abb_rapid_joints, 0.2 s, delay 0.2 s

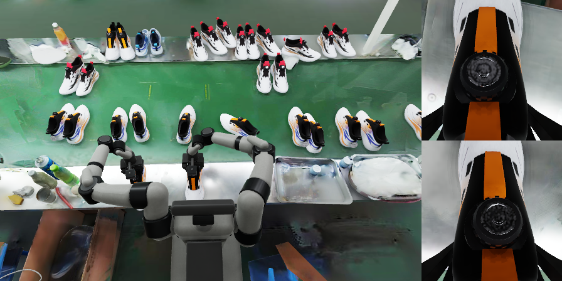R joints -64 18 -80 -85 -10 -33 -79, 313 47 96, -37 1 -93, 2 100 0, 61. L joints -40 66 -46 -78 -22 -81 -77, 312 345 82, -37 -7 -93, -18 98 0, 62. Camera -179 -4 1315, 48 -3 -88, -5 -100 1
T_ROB_R: MoveAbsJ [-64.4,17.7,-80.0,-84.5,-9.7,-32.5,-78.7], vmax, fine, tool0;
T_ROB_R: g_MoveTo 61.2;
T_ROB_L: MoveAbsJ [-39.8,66.1,-46.1,-78.5,-22.5,-81.0,-77.0], vmax, fine, tool0;
T_ROB_L: g_MoveTo 61.8;

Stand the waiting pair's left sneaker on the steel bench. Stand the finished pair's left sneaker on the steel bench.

T_ROB_R: MoveAbsJ [-64.6,17.5,-80.1,-84.5,-9.5,-32.4,-78.7], vmax, fine, tool0;
T_ROB_R: g_MoveTo 90.0;
T_ROB_L: MoveAbsJ [-40.3,65.3,-46.6,-77.2,-22.2,-81.3,-77.4], vmax, fine, tool0;
T_ROB_L: g_MoveTo 90.0;
